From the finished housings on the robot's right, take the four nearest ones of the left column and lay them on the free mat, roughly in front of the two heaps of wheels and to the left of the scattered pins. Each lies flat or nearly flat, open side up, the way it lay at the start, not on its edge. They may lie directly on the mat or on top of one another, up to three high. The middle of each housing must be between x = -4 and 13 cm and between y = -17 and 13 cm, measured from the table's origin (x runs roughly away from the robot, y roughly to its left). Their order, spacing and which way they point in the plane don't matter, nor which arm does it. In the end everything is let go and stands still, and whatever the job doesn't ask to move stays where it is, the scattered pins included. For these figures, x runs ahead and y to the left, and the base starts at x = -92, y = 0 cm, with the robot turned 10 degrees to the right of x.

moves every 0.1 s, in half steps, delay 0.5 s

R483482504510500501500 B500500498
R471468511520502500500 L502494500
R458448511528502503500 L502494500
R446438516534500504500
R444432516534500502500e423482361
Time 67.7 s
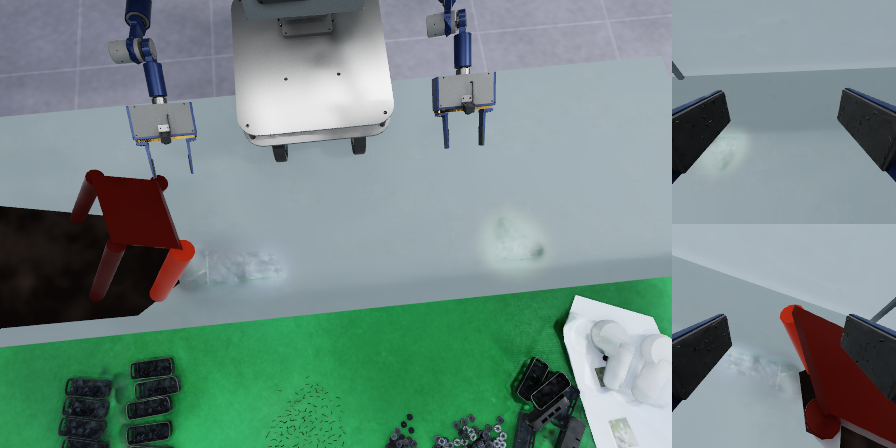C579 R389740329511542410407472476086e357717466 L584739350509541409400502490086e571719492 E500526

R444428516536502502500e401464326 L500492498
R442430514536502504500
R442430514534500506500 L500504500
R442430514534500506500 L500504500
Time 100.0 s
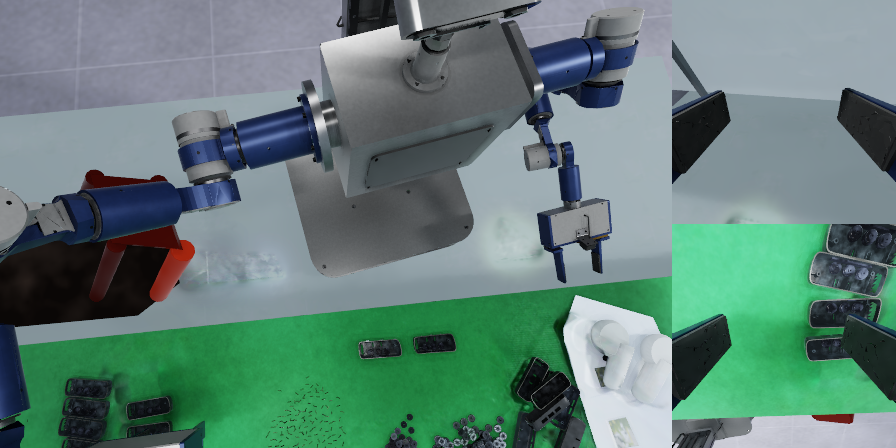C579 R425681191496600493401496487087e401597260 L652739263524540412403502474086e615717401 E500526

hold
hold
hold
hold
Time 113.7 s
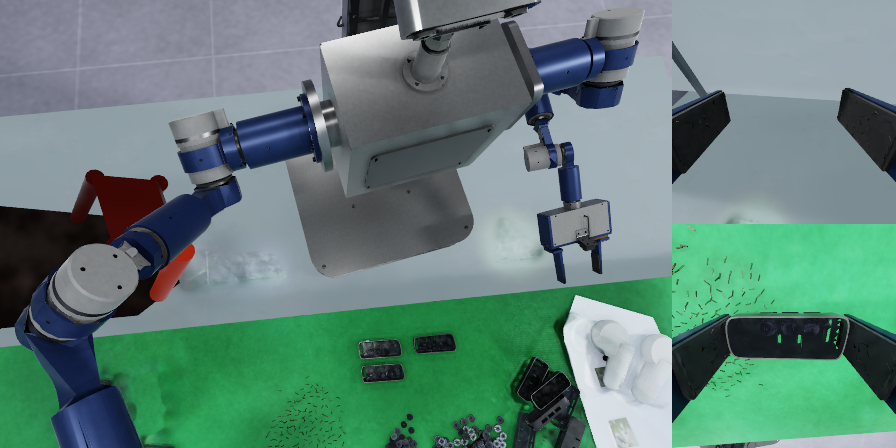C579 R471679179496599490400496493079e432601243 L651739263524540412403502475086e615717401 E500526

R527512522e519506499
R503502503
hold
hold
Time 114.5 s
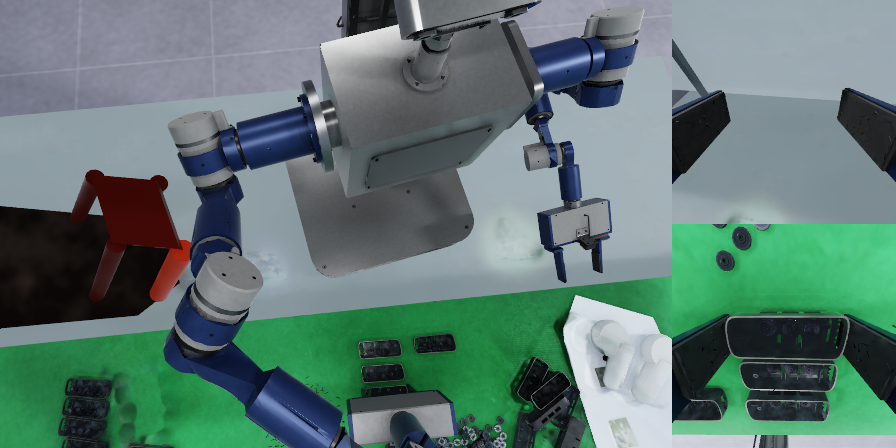C579 R522692204500600500401500490079e462607238 L652739263524540412403502474086e615717401 E500526

R500502500500500500508e495512490
hold
hold
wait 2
R500476500
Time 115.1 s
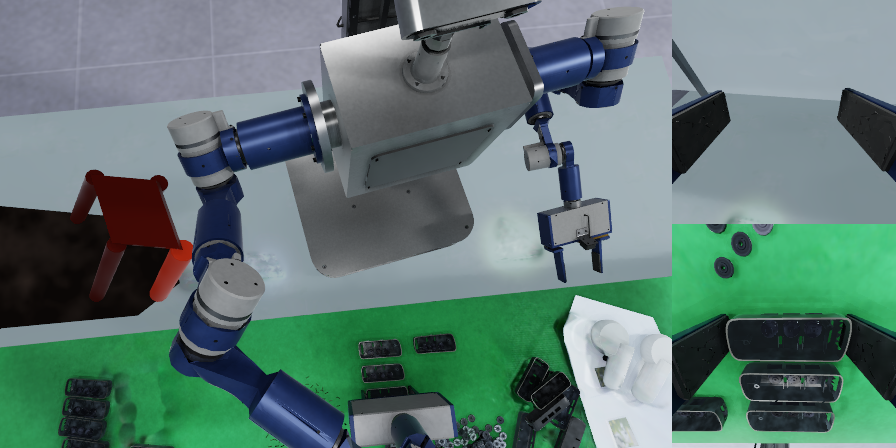C579 R523694203500600500400500490085e462610237 L652739263524540412403502474086e615717401 E500526

R500452500
R499430516
R498416535e486472513
R497430539e481478509
R496448534
R498474520
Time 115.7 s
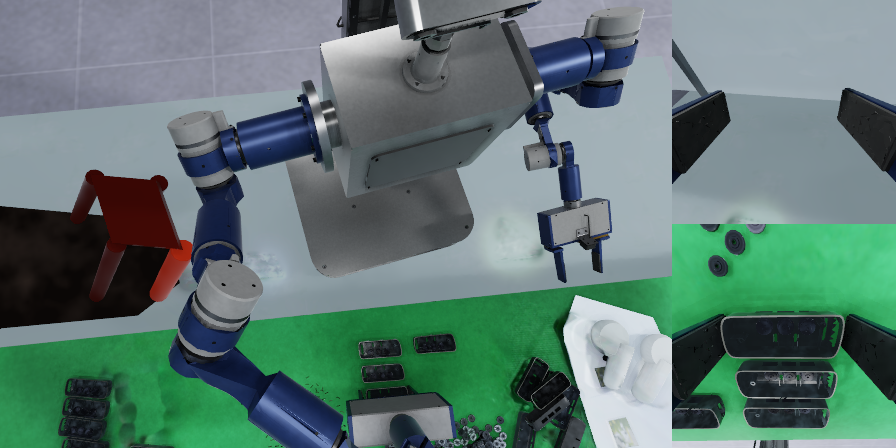C579 R522692203499600501400499491086e461609237 L652739263524540412403502474086e615717401 E500526

R499494504
hold
hold
hold
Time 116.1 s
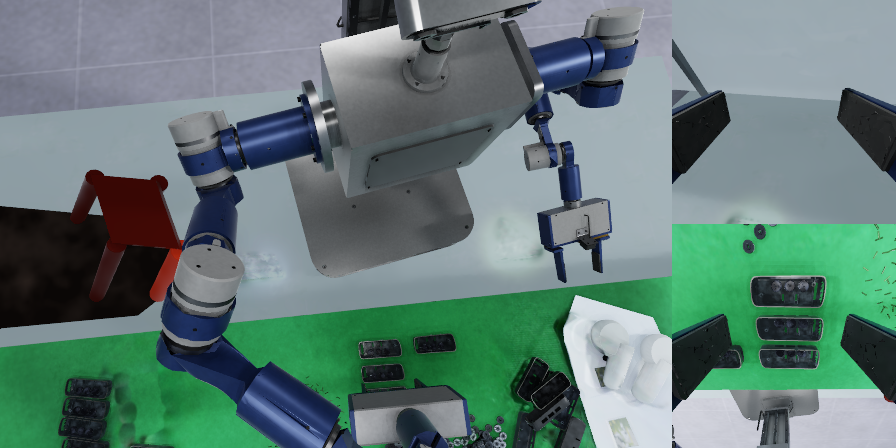C579 R522677209500600501400500491086e460604240 L652739263524540412403502474086e615717401 E500526

hold
hold
hold
hold
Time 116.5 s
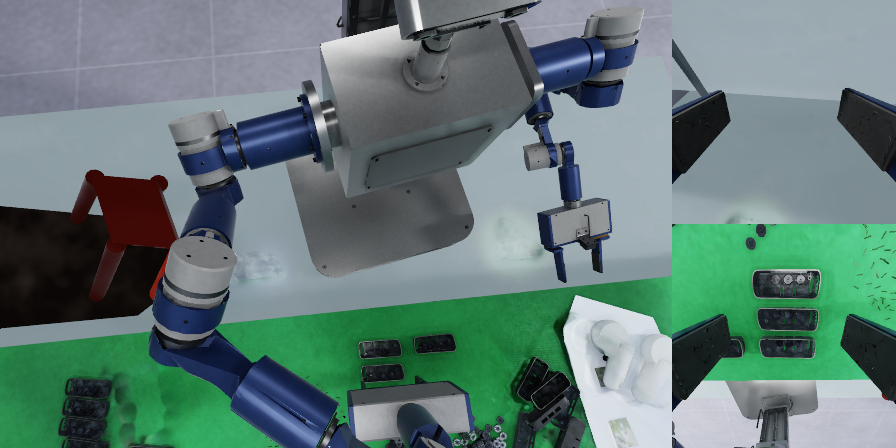C579 R522674211500600500400500490086e459602241 L652739263524540412403502474086e615717401 E500526

hold
hold
hold
hold
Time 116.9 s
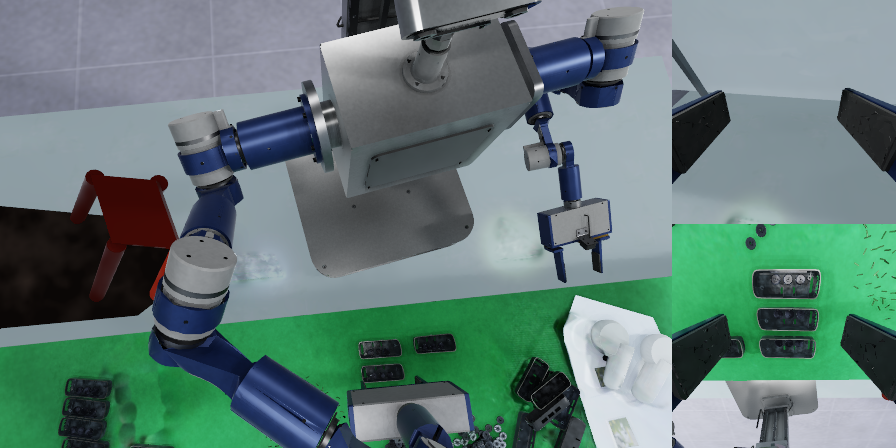C579 R522674211500600500400500490086e459602241 L652739263524540412403502474086e615717401 E500526

hold
hold
hold
hold
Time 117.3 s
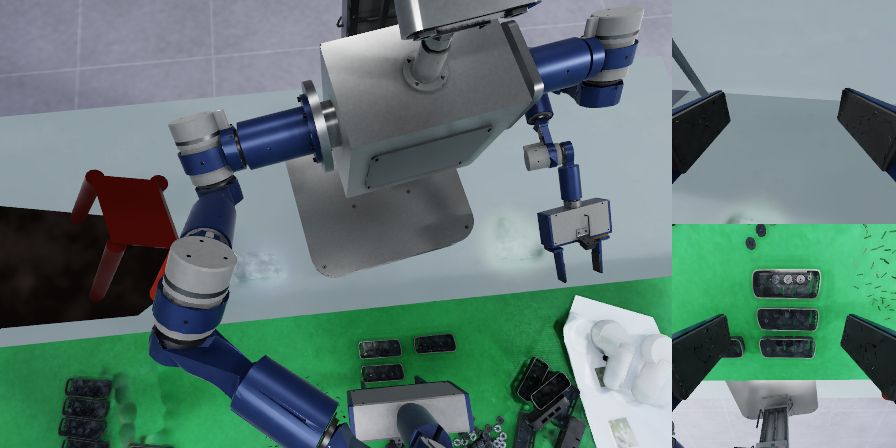C579 R522674211500600500400500490086e459602241 L652739263524540412403502474086e615717401 E500526

done
